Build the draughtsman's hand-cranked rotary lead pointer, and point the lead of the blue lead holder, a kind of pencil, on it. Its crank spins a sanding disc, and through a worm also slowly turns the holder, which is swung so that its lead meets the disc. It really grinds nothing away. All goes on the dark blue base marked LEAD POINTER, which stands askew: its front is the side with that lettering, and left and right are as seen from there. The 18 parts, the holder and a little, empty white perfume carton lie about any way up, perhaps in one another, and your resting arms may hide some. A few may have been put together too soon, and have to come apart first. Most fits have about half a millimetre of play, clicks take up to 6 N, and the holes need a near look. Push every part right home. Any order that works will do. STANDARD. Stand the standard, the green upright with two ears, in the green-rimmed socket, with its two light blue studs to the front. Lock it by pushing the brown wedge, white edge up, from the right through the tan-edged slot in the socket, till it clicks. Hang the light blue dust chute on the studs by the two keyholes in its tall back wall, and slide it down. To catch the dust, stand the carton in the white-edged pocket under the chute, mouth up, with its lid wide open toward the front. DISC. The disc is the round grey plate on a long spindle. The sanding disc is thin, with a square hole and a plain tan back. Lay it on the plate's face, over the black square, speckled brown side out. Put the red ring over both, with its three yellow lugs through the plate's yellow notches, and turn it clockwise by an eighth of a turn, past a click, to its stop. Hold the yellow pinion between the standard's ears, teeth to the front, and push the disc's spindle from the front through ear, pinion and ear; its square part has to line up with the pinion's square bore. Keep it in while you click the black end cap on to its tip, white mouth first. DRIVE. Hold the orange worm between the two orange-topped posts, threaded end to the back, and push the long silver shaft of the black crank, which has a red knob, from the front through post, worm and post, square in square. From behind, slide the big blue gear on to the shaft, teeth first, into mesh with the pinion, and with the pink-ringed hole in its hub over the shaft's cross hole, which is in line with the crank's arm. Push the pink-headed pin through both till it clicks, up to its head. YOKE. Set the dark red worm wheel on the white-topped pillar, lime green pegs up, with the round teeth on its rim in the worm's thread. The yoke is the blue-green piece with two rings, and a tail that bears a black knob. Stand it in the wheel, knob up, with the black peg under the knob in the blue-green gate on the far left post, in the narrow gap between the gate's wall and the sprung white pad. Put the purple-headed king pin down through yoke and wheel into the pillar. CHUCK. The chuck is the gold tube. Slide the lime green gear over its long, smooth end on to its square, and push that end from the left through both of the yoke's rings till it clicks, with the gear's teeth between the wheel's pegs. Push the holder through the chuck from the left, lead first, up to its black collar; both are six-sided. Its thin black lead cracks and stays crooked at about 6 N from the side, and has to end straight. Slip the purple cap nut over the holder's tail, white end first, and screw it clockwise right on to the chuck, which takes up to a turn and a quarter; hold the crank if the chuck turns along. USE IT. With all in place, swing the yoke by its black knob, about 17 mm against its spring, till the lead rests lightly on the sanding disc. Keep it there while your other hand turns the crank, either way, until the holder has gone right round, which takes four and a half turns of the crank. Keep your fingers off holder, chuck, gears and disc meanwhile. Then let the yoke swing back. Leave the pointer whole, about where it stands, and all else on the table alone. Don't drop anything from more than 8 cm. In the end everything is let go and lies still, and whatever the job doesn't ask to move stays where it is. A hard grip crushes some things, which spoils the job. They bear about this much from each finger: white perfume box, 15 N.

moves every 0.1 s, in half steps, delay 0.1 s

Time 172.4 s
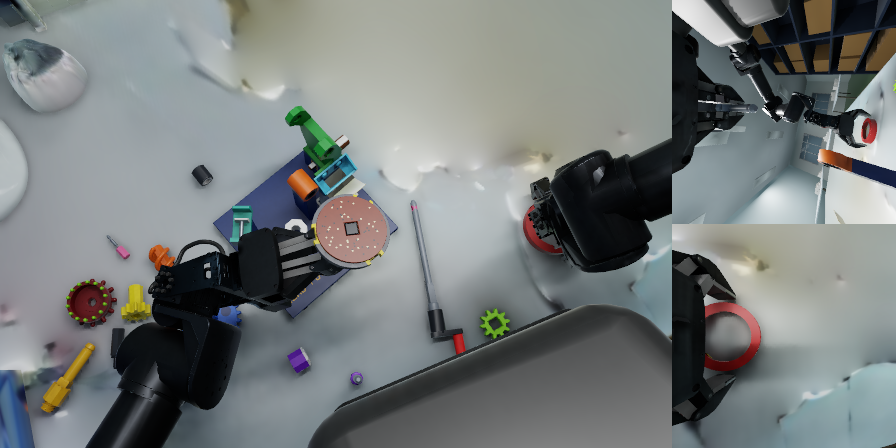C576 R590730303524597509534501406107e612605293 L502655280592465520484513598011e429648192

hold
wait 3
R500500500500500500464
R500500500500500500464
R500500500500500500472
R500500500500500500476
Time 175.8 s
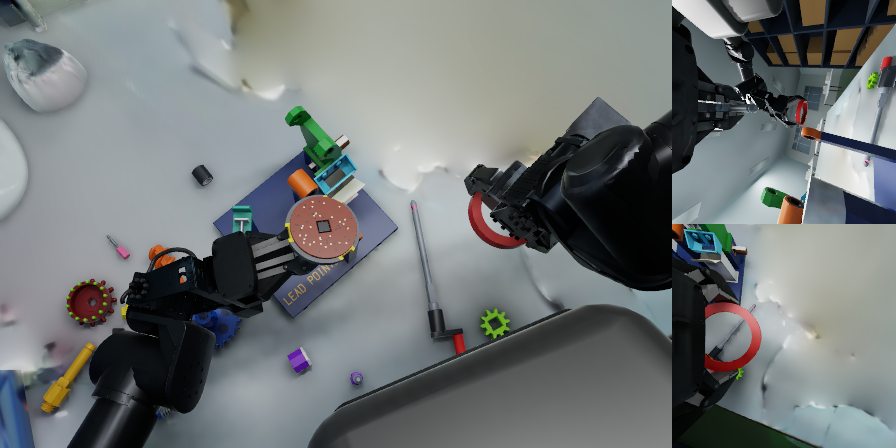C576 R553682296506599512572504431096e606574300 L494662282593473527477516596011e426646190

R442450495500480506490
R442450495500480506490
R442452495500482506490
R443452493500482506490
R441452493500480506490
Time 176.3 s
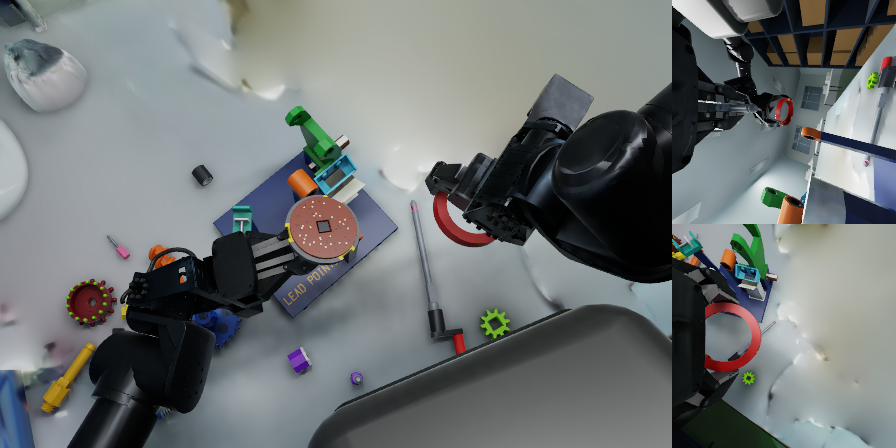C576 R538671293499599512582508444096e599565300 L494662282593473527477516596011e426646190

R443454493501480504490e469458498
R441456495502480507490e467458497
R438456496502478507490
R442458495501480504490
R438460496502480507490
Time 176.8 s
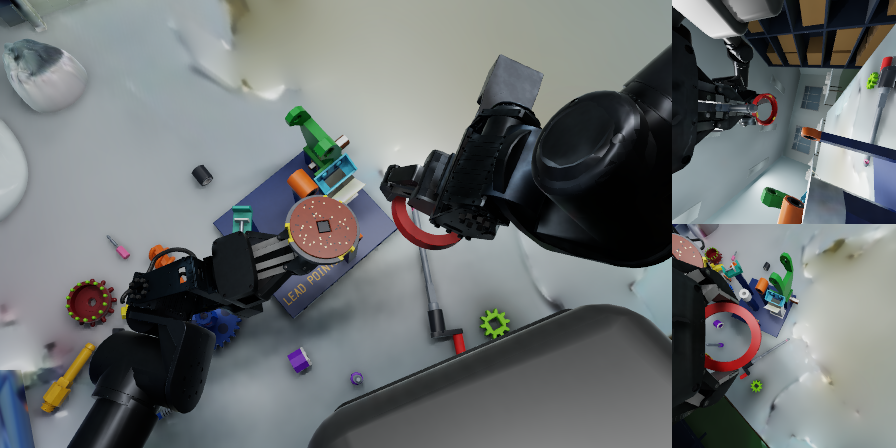C576 R524660290492599510591512460096e592556300 L494662282593473527477516596011e426646190

R434460495502480507490
R437464493500480506490
R435466493500478506490
R439472492500480506490
R445476494500482506490
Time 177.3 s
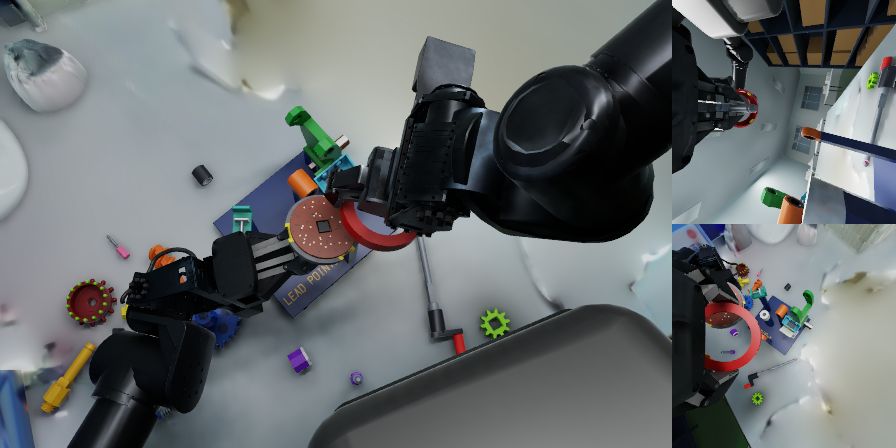C576 R508652288484599507596517477096e586552300 L494662282593473527477516596011e426646190

R460482495501488504490
R470494494499492502490
R473504491499492502490
R477508494499492502490
R481506494500494500490
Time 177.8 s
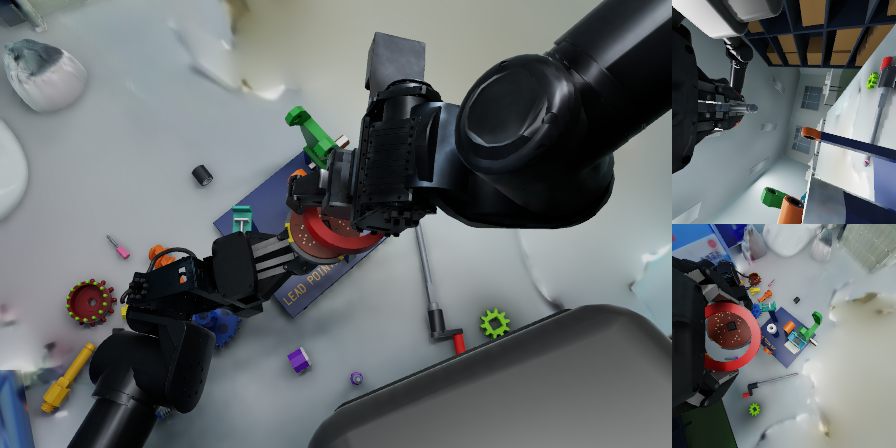C576 R499650286481598505597520487096e580552300 L494662282593473527477516596011e426646190

R485504495500496500490
R487502495
R489502496499496502490
R489502496
R491504497
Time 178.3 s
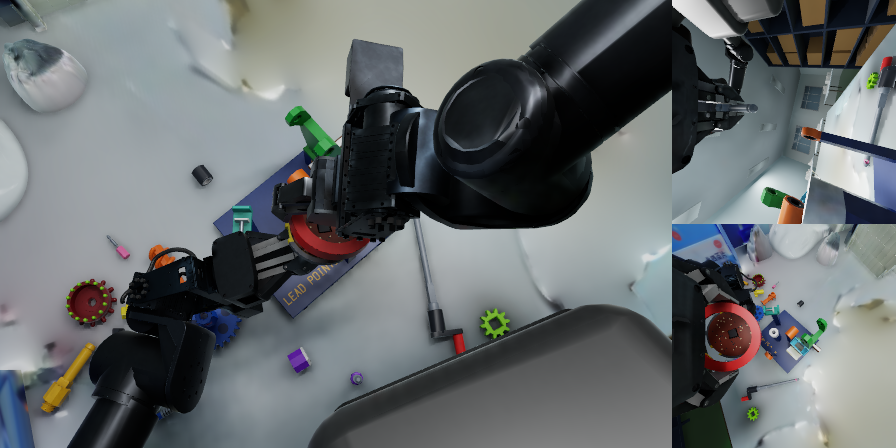C576 R495651285480598504597521491096e577553301 L494662282593473527477516596011e426646190

R491502497500498500490
R494500498
hold
hold
hold
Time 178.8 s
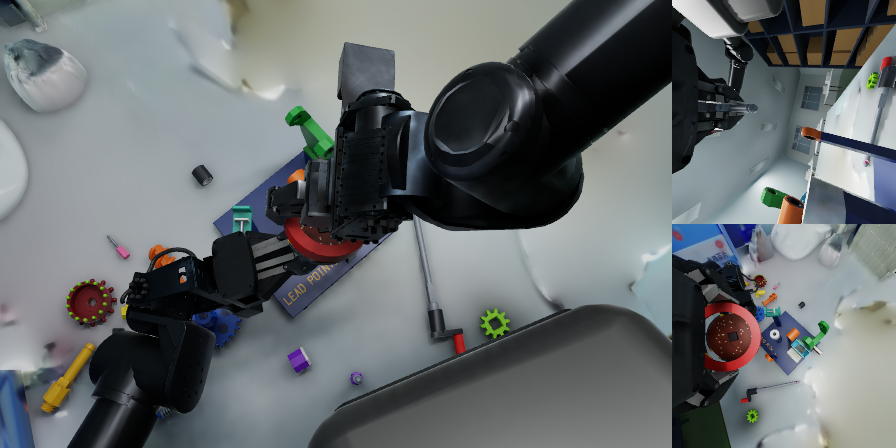C576 R494651285479598503597521492096e575553301 L494662282593473527477516596011e426646190

R500502500
R500504500497500501490
R498508499
R500510500
R500510500
R498510499
R498512499
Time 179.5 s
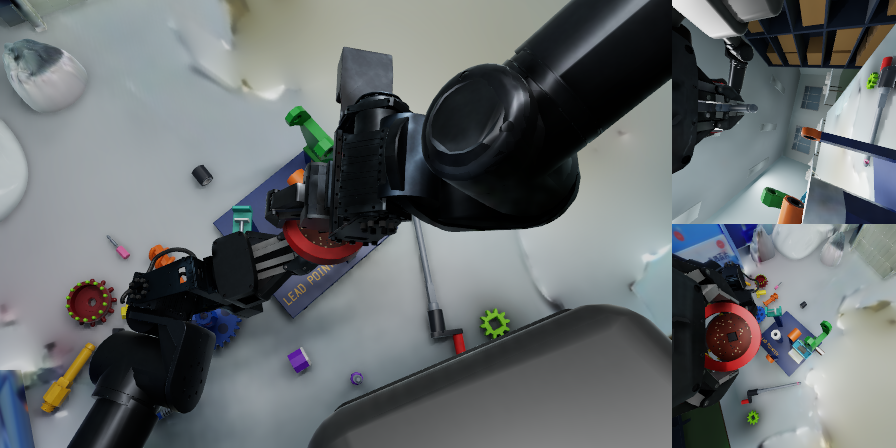C576 R493653284479598502597521492096e575555302 L494662282593473527477516596011e426646190

R498512499
R500510500
R500510500
R498512499
R498512499
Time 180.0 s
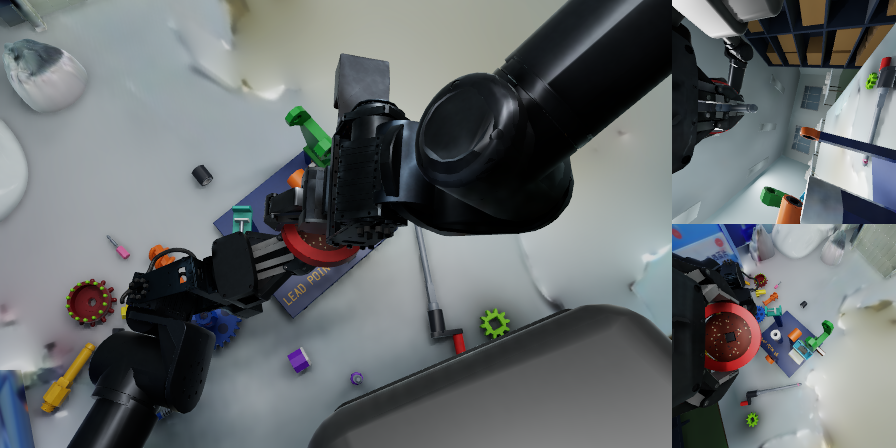C576 R493655284479598503597521492096e573556302 L494662282593474527477517596011e426646190

R499512497 L500494500
R499512496 L500494500
R499508497
R500506500
R500504500
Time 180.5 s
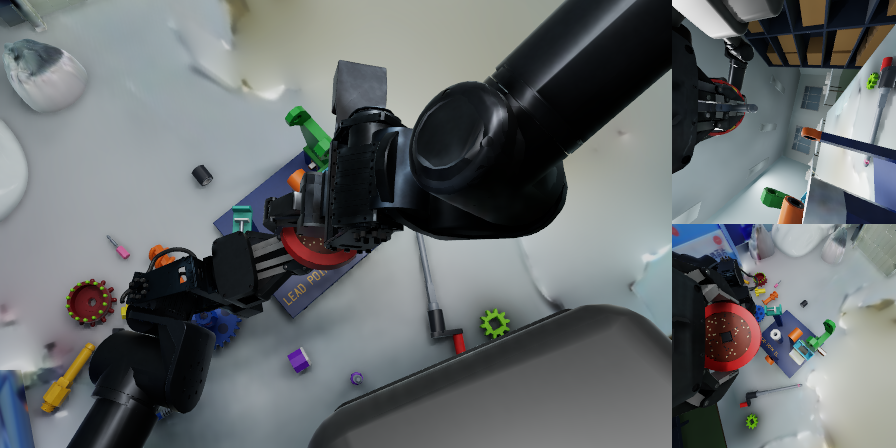C576 R492657284479598502597521492096e572557302 L494662282593473526477516596011e426646190

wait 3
R502502501499506497490
R502500501497514497490 L499496502
R501500498493524496490
R501500498492530493490
R501502498492534493490
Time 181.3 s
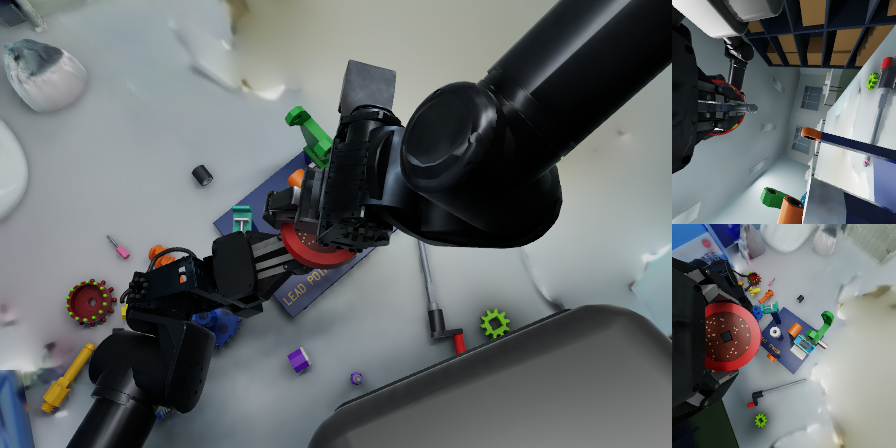C576 R493657284482598502596518479096e571558303 L494662282593473527477517596011e426646190

R501502498492534493490
R501502498492536493490
R501502498492536493490
R501502496491536490490
R501502496491536490490
